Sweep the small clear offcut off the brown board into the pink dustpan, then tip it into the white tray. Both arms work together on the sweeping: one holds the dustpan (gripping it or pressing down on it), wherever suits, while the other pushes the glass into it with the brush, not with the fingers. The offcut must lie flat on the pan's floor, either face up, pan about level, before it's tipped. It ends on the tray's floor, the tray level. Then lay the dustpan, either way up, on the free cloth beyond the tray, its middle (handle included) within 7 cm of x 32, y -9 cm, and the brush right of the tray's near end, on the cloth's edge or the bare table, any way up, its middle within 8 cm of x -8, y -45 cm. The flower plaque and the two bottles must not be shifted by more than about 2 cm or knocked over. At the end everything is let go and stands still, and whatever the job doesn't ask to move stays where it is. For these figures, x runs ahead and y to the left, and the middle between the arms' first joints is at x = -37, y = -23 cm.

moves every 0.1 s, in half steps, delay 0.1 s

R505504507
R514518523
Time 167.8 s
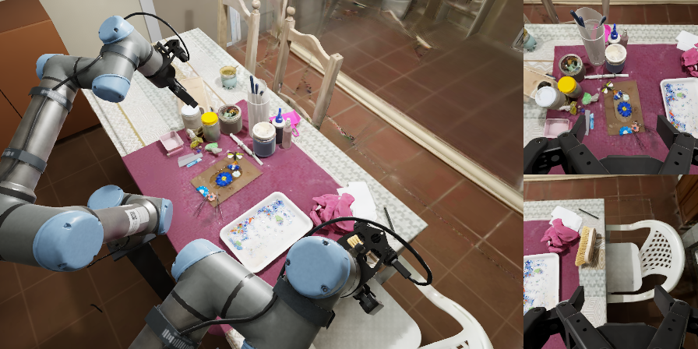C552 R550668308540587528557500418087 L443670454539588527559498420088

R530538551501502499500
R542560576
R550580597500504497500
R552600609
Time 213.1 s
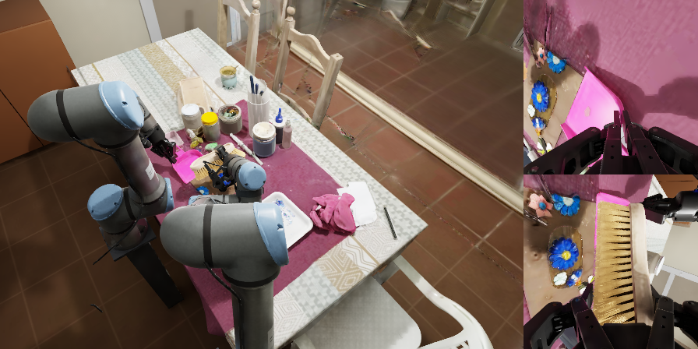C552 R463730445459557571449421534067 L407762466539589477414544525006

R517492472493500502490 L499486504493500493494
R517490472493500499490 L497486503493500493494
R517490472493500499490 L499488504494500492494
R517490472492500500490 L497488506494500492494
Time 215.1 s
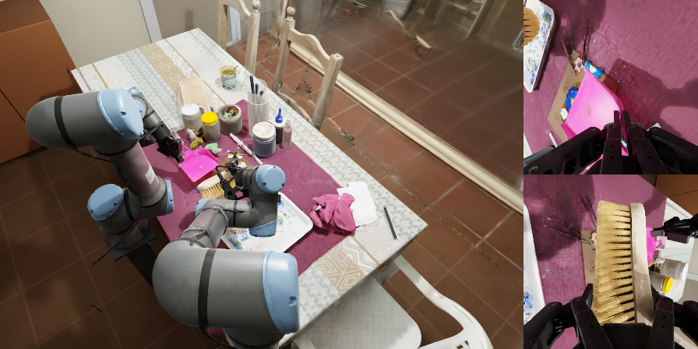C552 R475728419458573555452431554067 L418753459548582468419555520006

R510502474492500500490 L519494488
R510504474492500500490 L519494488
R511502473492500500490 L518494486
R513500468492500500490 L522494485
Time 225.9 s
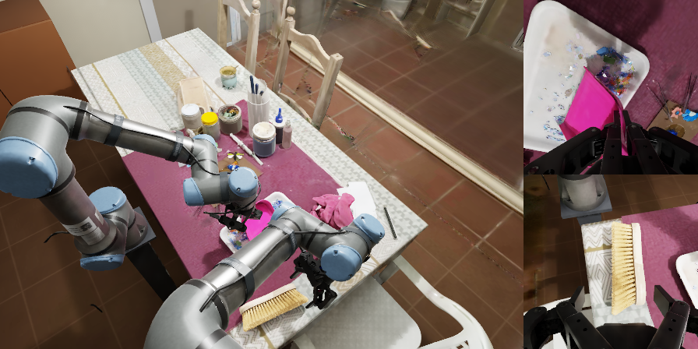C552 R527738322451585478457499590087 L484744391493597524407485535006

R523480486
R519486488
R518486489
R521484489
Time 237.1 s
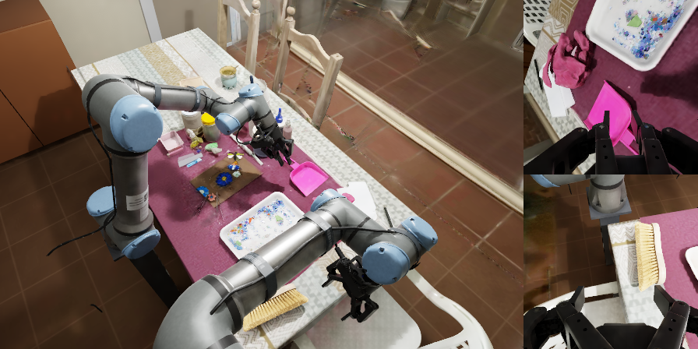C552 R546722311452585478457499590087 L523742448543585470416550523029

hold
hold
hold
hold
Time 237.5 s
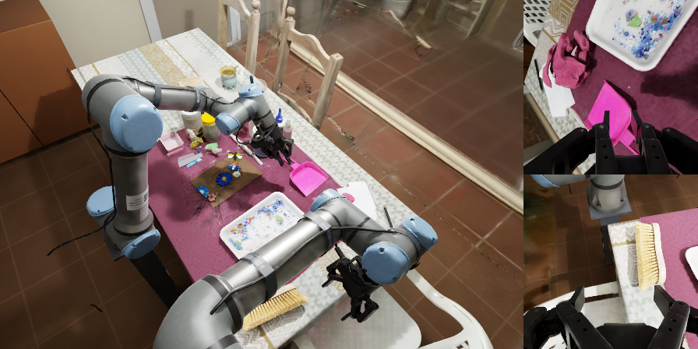C552 R546722311452585478457499590087 L523742448543585470416550523029

done
